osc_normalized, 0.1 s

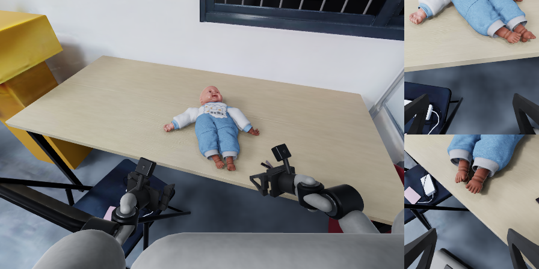R 427 -135 128, 62 50 -61, 47 -85 -21, 75. L 397 192 137, 78 -36 -51, -42 -91 1, 89. Base. Camera 64 60 691, 70 0 -71, 0 -100 0

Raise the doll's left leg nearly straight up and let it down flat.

[0.045, 0.067, -0.058, -0.019, -0.051, -0.078, -0.34, 0.000, 0.000, 0.000, 0.000, 0.000, 0.000, -0.98, 0.000, 0.000, 0.000]
